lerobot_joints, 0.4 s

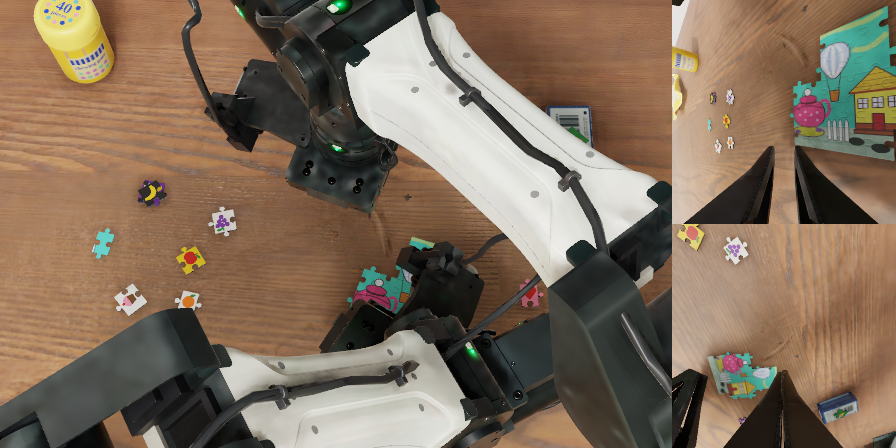R joints 40 131 116 -67 3 -33, 376 50 101, 14 5 -99, 95 -30 12, 0. L joints -59 112 60 -41 -44 -33, 262 44 39, 58 38 -72, -25 -76 -60, 17. Camera 5 1 850, 39 7 -92, 6 -100 -5
{"right_j1.pos": 39.6, "right_j2.pos": 130.7, "right_j3.pos": 115.9, "right_j4.pos": -66.9, "right_j5.pos": 3.2, "right_j6.pos": -33.2, "right_grip.pos": 0, "left_j1.pos": -58.5, "left_j2.pos": 112.0, "left_j3.pos": 60.1, "left_j4.pos": -40.5, "left_j5.pos": -43.8, "left_j6.pos": -32.8, "left_grip.pos": 19}

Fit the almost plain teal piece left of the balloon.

{"right_j1.pos": 39.0, "right_j2.pos": 134.6, "right_j3.pos": 118.9, "right_j4.pos": -68.2, "right_j5.pos": 3.5, "right_j6.pos": -34.7, "right_grip.pos": 0, "left_j1.pos": -37.2, "left_j2.pos": 84.1, "left_j3.pos": 39.9, "left_j4.pos": -35.2, "left_j5.pos": -22.7, "left_j6.pos": 23.1, "left_grip.pos": 49}
